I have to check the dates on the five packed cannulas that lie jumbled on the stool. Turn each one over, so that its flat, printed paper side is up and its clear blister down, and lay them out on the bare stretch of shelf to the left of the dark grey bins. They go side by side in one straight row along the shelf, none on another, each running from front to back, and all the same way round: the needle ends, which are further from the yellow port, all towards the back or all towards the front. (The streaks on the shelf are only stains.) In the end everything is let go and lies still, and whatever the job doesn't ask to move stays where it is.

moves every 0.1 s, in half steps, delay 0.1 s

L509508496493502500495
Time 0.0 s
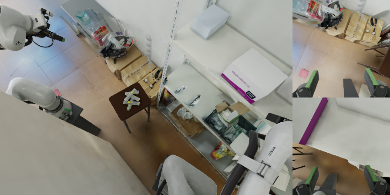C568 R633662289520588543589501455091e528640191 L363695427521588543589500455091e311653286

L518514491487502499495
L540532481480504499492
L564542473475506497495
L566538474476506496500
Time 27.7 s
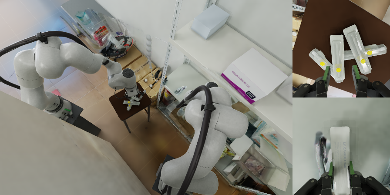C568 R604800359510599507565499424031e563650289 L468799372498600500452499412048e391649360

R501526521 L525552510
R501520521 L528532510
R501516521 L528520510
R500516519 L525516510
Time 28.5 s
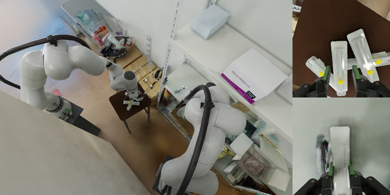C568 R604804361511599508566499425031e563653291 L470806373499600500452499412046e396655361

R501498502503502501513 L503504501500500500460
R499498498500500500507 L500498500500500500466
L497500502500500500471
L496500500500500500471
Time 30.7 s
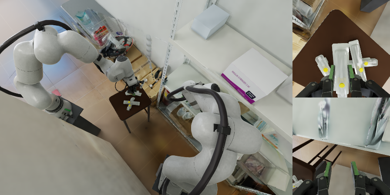C568 R569783361472594521571535439044e564638273 L474792375518594472470478407029e382650377

R409464470514484529500 L486428485466484488490
R415466472515486526500 L487430487467486490490
R413464473516488525505 L487430487467486490490
R412462474517490527505 L490428488467484490490
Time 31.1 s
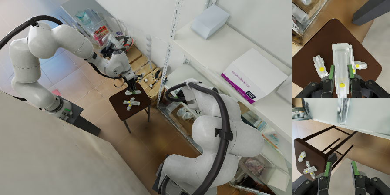C568 R556780360458587526568550446044e563636270 L475785376527588460478465409029e376648382

R417464475518490524500 L491430487469486489490
R417462478521492525500 L490428488468484487490
R415460479522492526500 L491426489468484487490
R420460480520494523500 L491430489469484489490
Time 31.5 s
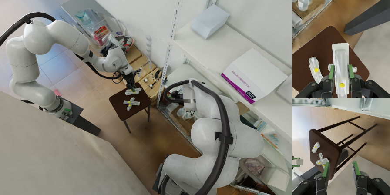C568 R542776359445577533561564453049e562635268 L475778376535579450486452413029e370647386

R420458480522494524500 L493428490468484487490
R417456482524496523500 L495426489467484486490
R421458482525496520500 L495428489470484486490
R421456482526498519505 L496426491470484486490
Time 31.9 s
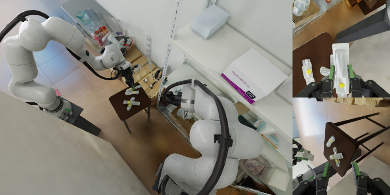C568 R529772359435565540552576461049e561635267 L476771377544569443493439421029e365647388

R419454485527498520505 L497424492469482485490
R426454486526500519500 L499428491470484483490
R425452487528500518500 L498426494469484482490
R421450489530502517500 L498424494469484482490
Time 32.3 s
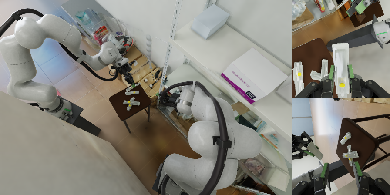C568 R517767359429551548542586471054e559634267 L476763377554558438498428430029e360646390

R426450488529502515500 L500428493471484481490
R414442492533502514500 L501420494467482478490
R404434495539502516500 L504414495463478476490
R397422500542504518500 L505406497458476472490
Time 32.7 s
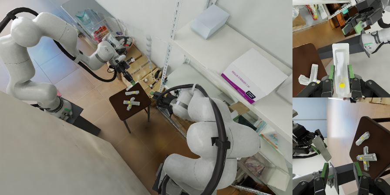C568 R505760361426535557531593483054e558634267 L477756378563545436499418442029e355646392

R396416501544506517500 L506404498456476469490
R402410506546506516500 L504402500457476466490
R409404511547506515500 L507400500457476463490
R431414511543506511500 L506410501460478464490
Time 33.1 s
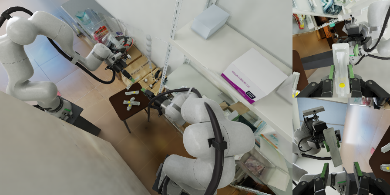C568 R491750363426516565522598501054e555634267 L477747378573527437498409459029e350646393

R450426511539506508500 L506420501466482465490
R472454504527504504500 L504440502477486472490
R486476497516502502500 L504452502487490480490
R493490493508500502500 L507460503495492484490
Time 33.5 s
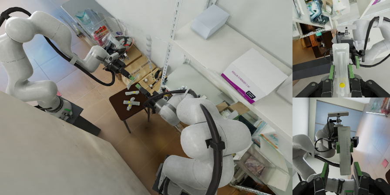C568 R482738366428499569517597519054e553634268 L477739378580506440490404476029e345648398

R495494492 L507462503499494487490
R495496492 L507464503499494487490
R496496491 L505466504500494488490
R497498492 L502472503501496490490
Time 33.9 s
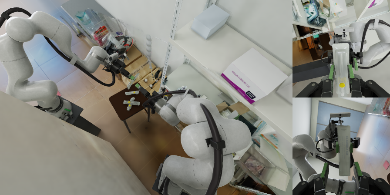C568 R481737366428497569516596521054e553634268 L478737378581503442487403478029e344649399

R497498492 L498484501501498494490
R500500496 L496492500
L497498499
hold
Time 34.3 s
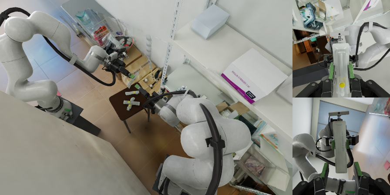C568 R481737365428496569516596522054e553634268 L478734378582499443483404478029e343649399

hold
hold
hold
hold
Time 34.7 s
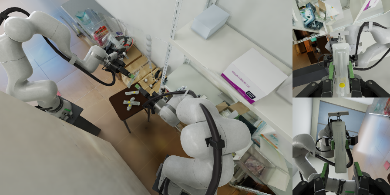C568 R481737366428496569516596522054e553634269 L478734378582500443484404477029e343649398

hold
hold
hold
hold
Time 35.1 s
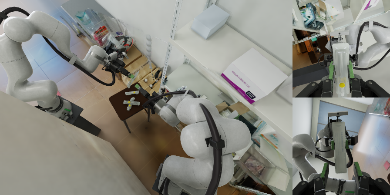C568 R481737366428496569516596522054e553634269 L477734378582500443484404476029e344648398

R474496515501498497500
R449496531500494496500
R451498531498494497500
R447502544497496495500
R448510552495498496500
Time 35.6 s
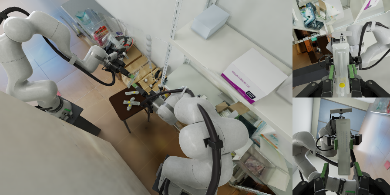C568 R476735367426496567516596524054e551634269 L477734378582500443484404477029e344648398

R459514548494500499500
R470518538
R485522529
R494522523
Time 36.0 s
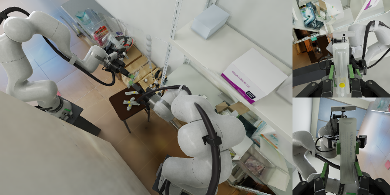C568 R471734370425496566517596524054e551635271 L477734378582500443484404477029e344648398

R492520522
R494518520
R493516519
R495512510
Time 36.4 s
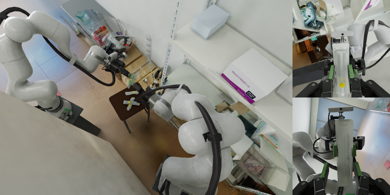C568 R471735372426497567517596523054e552636273 L477734378582500443484404477029e344648398

R496506505499500498460 L500498504
R496500500500498500460 L500498504
R498496497500498500460
R501494494500498500460
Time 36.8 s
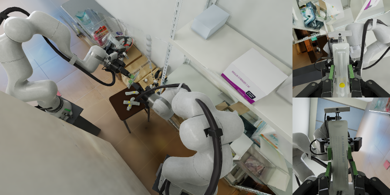C568 R470737374426498567517596522036e553638275 L478734378582500443484404477029e344648398

R501496494499498498469
R501496494500498500470
R503496493500498500470 L500498500500500500519
R503498493 L500498500500500500519
